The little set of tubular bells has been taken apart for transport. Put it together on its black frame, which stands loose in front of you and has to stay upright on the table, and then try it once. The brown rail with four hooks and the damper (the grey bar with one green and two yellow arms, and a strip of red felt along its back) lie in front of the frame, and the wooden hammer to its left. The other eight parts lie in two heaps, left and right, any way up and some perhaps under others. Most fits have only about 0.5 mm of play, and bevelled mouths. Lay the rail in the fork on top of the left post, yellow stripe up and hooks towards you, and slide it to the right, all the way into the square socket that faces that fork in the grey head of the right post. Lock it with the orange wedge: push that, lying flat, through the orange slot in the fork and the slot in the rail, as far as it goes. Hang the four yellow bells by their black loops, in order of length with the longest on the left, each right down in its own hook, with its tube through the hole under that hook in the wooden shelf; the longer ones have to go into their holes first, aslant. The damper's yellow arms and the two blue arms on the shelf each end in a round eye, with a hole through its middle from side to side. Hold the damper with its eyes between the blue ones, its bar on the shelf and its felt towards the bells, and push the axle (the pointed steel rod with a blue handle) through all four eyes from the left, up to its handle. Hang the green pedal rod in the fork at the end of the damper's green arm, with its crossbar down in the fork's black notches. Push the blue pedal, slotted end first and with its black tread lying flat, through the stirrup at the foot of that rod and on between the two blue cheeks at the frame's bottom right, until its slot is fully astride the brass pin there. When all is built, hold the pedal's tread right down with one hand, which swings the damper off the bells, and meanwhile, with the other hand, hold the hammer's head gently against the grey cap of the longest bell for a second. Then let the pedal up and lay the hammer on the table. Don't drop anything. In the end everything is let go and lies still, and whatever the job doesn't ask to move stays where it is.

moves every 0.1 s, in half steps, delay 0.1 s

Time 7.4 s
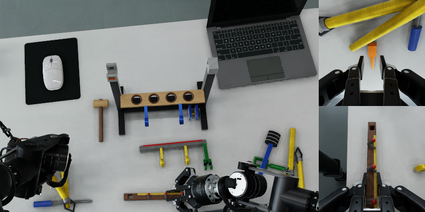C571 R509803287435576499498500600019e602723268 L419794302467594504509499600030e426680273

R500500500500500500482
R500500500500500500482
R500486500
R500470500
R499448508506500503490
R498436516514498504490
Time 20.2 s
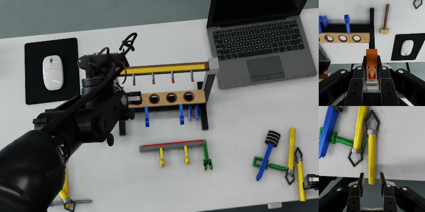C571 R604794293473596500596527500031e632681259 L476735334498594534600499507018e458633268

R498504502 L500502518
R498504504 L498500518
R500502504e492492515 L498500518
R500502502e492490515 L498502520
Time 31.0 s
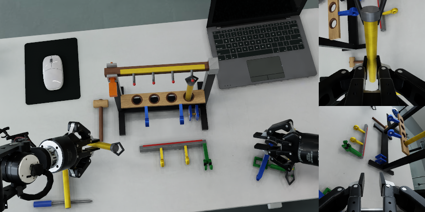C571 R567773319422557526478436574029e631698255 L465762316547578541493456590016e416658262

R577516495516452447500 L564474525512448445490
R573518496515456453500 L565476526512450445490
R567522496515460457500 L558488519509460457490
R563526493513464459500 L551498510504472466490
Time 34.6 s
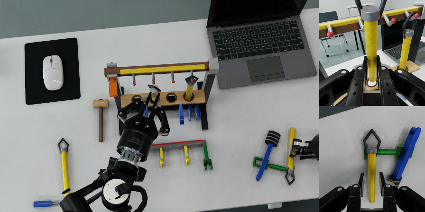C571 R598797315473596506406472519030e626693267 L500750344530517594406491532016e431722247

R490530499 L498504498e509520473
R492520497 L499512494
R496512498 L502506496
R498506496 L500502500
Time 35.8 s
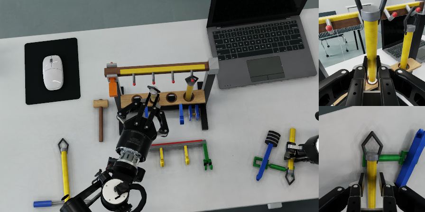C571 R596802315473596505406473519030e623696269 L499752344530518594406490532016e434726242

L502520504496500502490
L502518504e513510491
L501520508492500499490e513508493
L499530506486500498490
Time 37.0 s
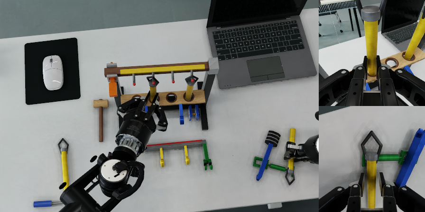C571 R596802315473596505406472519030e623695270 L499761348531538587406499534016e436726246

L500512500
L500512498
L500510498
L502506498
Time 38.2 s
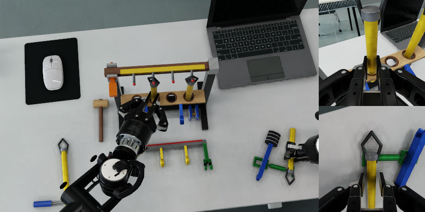C571 R596802315473596505406473519030e623695271 L499763348531538587406499534016e437726246

R500500500500500500470 L500502500500500500514
R500500500500500500470 L500502500500500500514
R500500500500500500482 L500500500500500500512
R500500500500500500484
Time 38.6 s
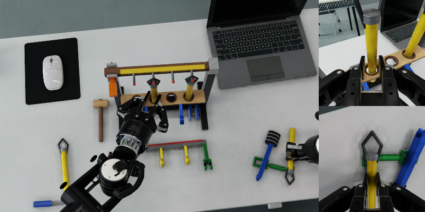C571 R596802315473596505406473519016e623695271 L499763348531539587406499534027e437726246

R500500500500500500484
R500500500500500500484
hold
R500484500 L494494485
R500468500 L487488470
R498448502499504506490 L477488453501506506500
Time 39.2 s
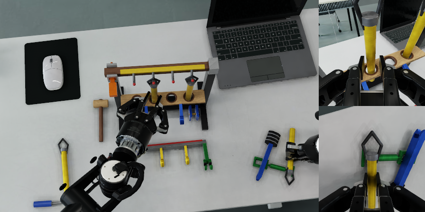C571 R595801315473596505406472519016e623693270 L499762346532538587406499535029e435726245

R492436503499508512490 L472488444501514510500
R473424507495518522490 L455494432500532520500
R455414509495526530490 L442500423501548530500
R438414513493532540490 L422512427504558539500
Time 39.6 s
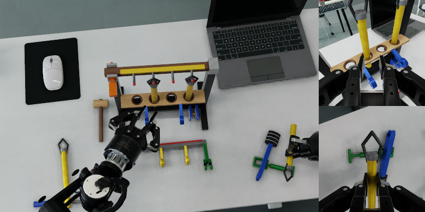C571 R590788315461592505412461529016e627687267 L495759333544541580415492551029e423720239

R428420512491536547490 L419514434505564543500
R424430509488540549490 L414516446507566545500
R425438507488540551490 L414516456507568545500
R425446507488542553490 L416520464507568545500
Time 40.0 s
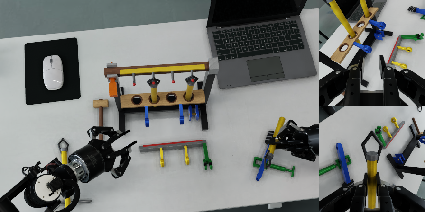C571 R574771318434574514442438553016e630684263 L483763318565554554455471584029e407702238

R425450507488544555490 L419516473507570545500
R423454505486542555490 L422518479507570545500
R423456505486542555490 L425518485509570543500
R417458507487542557490 L429522488507572541500e531410594
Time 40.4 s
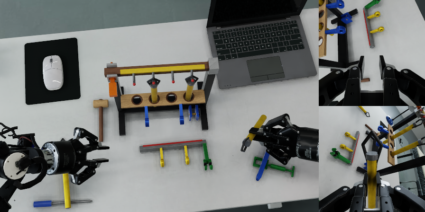C571 R558760322418545534490430570016e631688260 L468769308564574519514463592029e406690246

R415460506485542559490 L427512504509574541500e545416596
R411462508485542557490 L445500524512560534500
R408462512485542557490 L463504520509546525500
R408464512488536555490 L467516504504538521500
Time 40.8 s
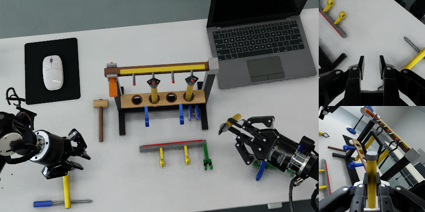C571 R542751326421516559541442570016e628699260 L454774305546589496563471572029e412678260

R412468512488534551490 L466518502504538521500
R415472518489530545490 L465522504502536520500e534490534
R415474522491528541490e416606476 L467524504502532518500e538490537
R424480530492526535490e409600469 L472520513504532517500
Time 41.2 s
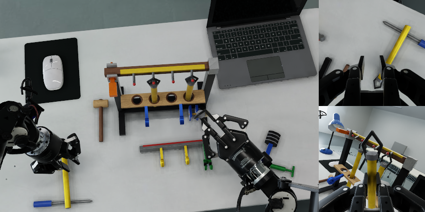C571 R526745331436496577573465559016e616717261 L445780304530594487583481553029e418677266

R434490529490522535490 L473520509502532516500
R446496534495518528490 L475526503500526514500
R451498537495514522490e415546486 L482530500501520510500
R466498530496510516490e434536478 L486530500501516508500e530504522
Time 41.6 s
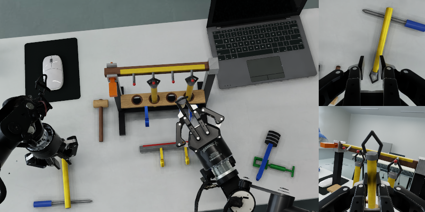C571 R514743338450488586586484548016e600731258 L439784306516597484594490534029e423679270

R482506520497506512490 L486528500501516508500e532502522
R490508515499504506490 L490518513503516508500
R494504515500504504490e472514483 L493518507501512506500
R497500512e476514477 L494516499500508504500
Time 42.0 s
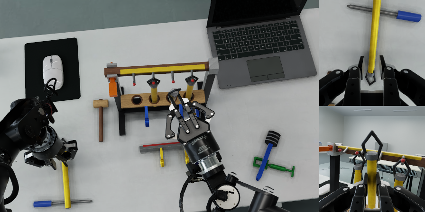C571 R510744342454486588589490545016e590735255 L436789306508598483597496523029e427680273

R499506506 L498514498500504502500
R500504502 L500512500500504502500
L500510500
Re492508485 L500508498500502502500
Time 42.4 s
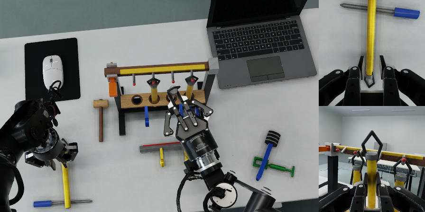C571 R510745343455487588589491544016e588737253 L435792306506598483598498520029e429682274

Re490508483 L498508498500504502500e513498508
R502504500 L498508500e515496510
L503502506
L503500506
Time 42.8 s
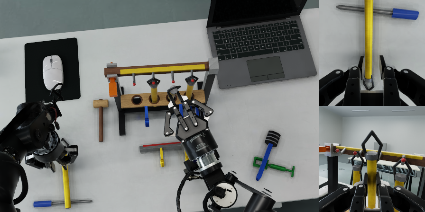C571 R510745343455486588589491544016e587738251 L435793305504598482598499518029e430683275

L502500504
hold
hold
hold
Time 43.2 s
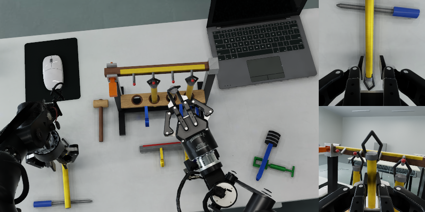C571 R510745343455486588589491544016e587738251 L435793306504598482598499518029e431683275

hold
hold
R502502498 L502502500500500502505
R504504496498498500490 L502504500500500502505
R502510500 L502506500
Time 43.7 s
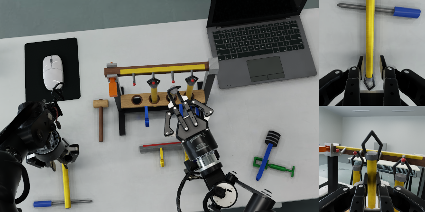C571 R510745343455486588589491544016e587738251 L435794306504598482598499518032e431683275

R504516504 L500506498500502500500
R501520506 L502508496
R499518506 L502508498
R497512510490500499490 L502508498
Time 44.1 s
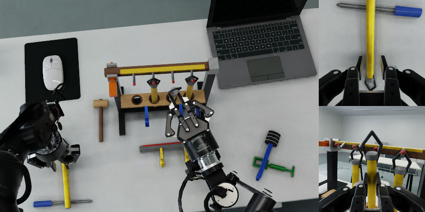C571 R510749344455487588589491545016e587738251 L436795306504598483599499517033e432684275

R496508516480500498490 L502508498
R498500518480500500490 L502508496500502500500e513498508
R500500518480500500490 L502508498e513498508
R500498516482500498490 L506510501
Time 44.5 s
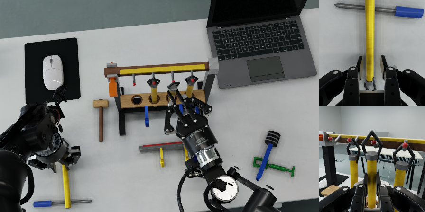C571 R510751346455500589589497545016e587738252 L436796305504598482599499516033e433685276

R500496514486500498490 L504516498
R499502508492500501490 L501528492
R500506502 L501536492
R500512500 L501530492
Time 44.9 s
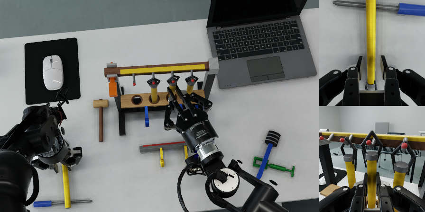C571 R510752349455508589589500545016e587737253 L436800305504598483599499516033e435687276

R500514500 L503520492
R498510500e503496508 L501510494
R498506498e505496511 L500504496
hold
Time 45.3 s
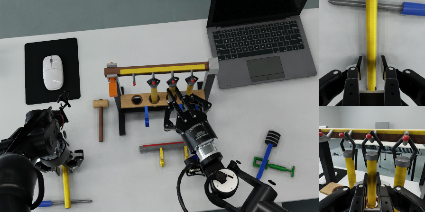C571 R510754348455508589589501545016e587737254 L436803305504598483599499516033e436691276

hold
hold
hold
R502500502502500498514 L500500498500500500466
R502500502502500498510 L500500498500500500466
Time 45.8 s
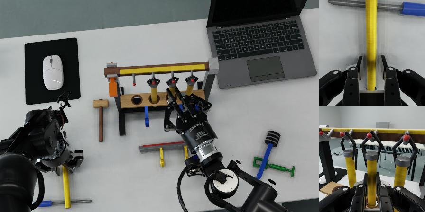C571 R510754348455508589589500546016e587736254 L436803305504598483599499516027e436691276

R500500500500500500507 L498500500500500500479
L498500500500500500484
L498500500500500500484
L500500500500500500484
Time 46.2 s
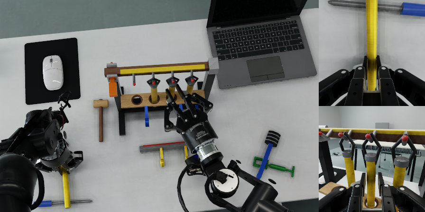C571 R510754349455507589589500545025e588736254 L436803304504598483599499516016e436690276

R506500485 L500484500
R513498471 L500466500
R523500456503494492500 L503444508506510501490
R528500449508488487500 L509430513512520501490
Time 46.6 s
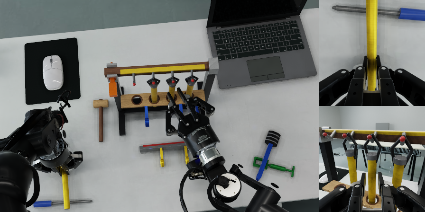C571 R511753345454507588589499546025e591736253 L437799304504598482599499514016e434685276

R533508441515472472500 L524416519522534499490
R534514433523460456500 L539406527532546498490
R539518438528452445500 L555404530545550493490
R535522442529446439500 L559410531555550490490
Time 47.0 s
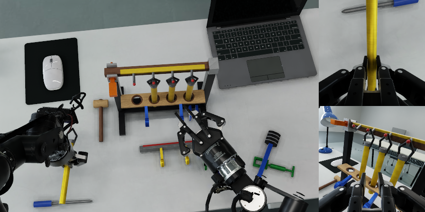C571 R516754332436509577573473563025e606730251 L443784307502600500599498486016e428668273

R536522452530444435500 L557418527562538487490
R533522458528442435500 L558426525564530483490
R532524463526442433500 L558432523565522479490
R532524467524442432500 L558436523565516475490
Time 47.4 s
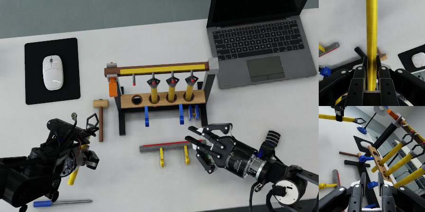C571 R521761320418531548520437575025e621714258 L456767315517588544591503458016e419658265

R531526473522442434500 L558442519563508473490
R531528479521444436500 L558448517562502471490
R526532487519442436500 L562454519558498468490
R521534490516442435500 L566460520552496468490
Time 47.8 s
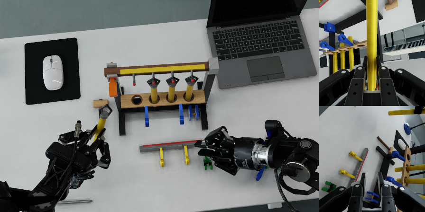C571 R528769313427566521457433561025e622701267 L468752322534551579589509456016e413669261

R512526503514454449500 L567464526548494471490e450704377
R503518506510464463500 L536470534549482475490e482718363
R503522506508468469500e450464553 L519486544546480481490e524690400
R503522506508468469500e443460554 L523502547538482486490e557652444
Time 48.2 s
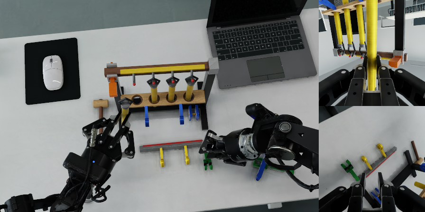C571 R532776312450587507421452537025e614696279 L483738330541512590590508458016e411695252

R505518513508470469500 L527530529517490490490
R500520514507470471500 L537506530515498492490
R501522512505472470500e423458543 L523502529510498497490
R500520514507472471500e417456539 L516502522508500499490e530536487
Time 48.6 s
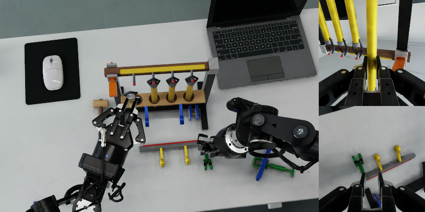C571 R535781313470595502406470518025e602689287 L487740338534495594594509466016e420714247

R498516518507476477500 L508502517506500499490e523534476
R496518514504480480500 L503518506
R499522510504484482500 L506510501
R499520510502484484500 L504500500
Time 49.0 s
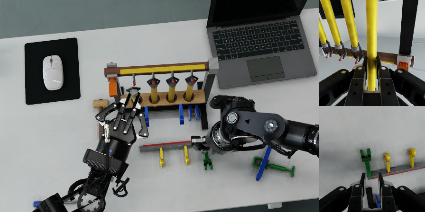C571 R535785316486599502401486503025e589684293 L488741341534492594594510467016e424719245

R499518510502486486500e445488508 Le508514485
R499516508503488488500e447486506 Le508514483
R497510506503490492500 L502506496
R496508504501494494500
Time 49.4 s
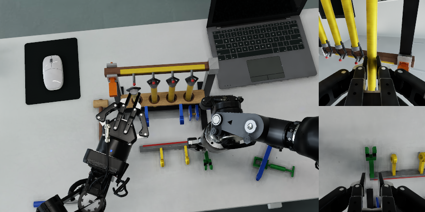C571 R536789318495600502400495494025e580683294 L488741341534492594594509467016e425720243

R498508502 L500494504
R500508500500496496500e468486500 L500496502
R502508500e462480502
R497502508502496496500
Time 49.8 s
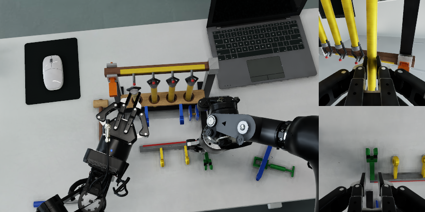C571 R536791318498600502400498492025e576682294 L488741341534492594594509467016e425720243

R497502506 Le505508491
R498504500500498498500 Le505508491
Re482492500 L500504498
Re484492500
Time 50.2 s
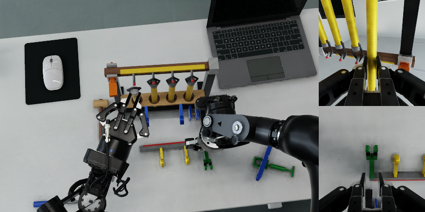C571 R536792318499600503400499491025e572681294 L489741341534492594594509467016e425721242

hold
hold
hold
hold
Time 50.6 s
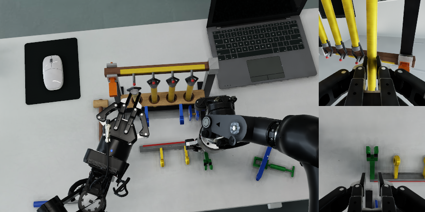C571 R536792318499600503400500490025e571680294 L489741341534492594594509467016e425721242

hold
R500504500 L500510502
R500508500 L500518502
R500512498 L500522502
R500512498 L500522502
